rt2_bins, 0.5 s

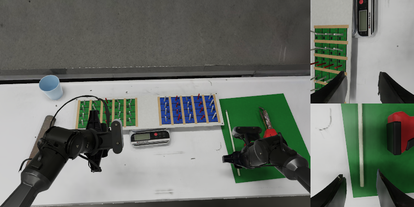R 222 -253 53, 12 0 -99, 3 -100 0, 36. L 254 179 176, 39 -22 -89, -92 -5 -39, 36. Camera -22 42 871, 50 -1 -87, -1 -100 1

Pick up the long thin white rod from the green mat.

0 128 128 128 128 128 128 163 129 125 126 131 131 120 163
